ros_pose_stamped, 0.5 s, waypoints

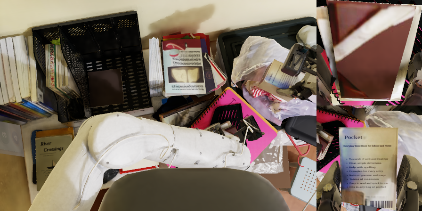R 419 -338 308, 29 50 -82, 87 -50 0, 80. L 268 -191 107, 24 -12 -96, -88 -45 -17, 106. Camera 188 11 1070, 21 -1 -98, -3 -100 0
right_pose: {position: {x: 0.4192, y: -0.3381, z: 0.3083}, orientation: {x: -0.824, y: -0.479, z: -0.263, w: 0.152}}
right_gripper: {position: 0.0796}
left_pose: {position: {x: 0.2680, y: -0.1907, z: 0.1071}, orientation: {x: -0.840, y: 0.525, z: -0.135, w: 0.015}}
left_gripper: {position: 0.1063}

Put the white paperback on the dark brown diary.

right_pose: {position: {x: 0.4191, y: -0.3380, z: 0.3082}, orientation: {x: -0.823, y: -0.480, z: -0.264, w: 0.151}}
right_gripper: {position: 0.0554}
left_pose: {position: {x: 0.2718, y: -0.1880, z: 0.1519}, orientation: {x: -0.840, y: 0.524, z: -0.137, w: 0.014}}
left_gripper: {position: 0.0878}
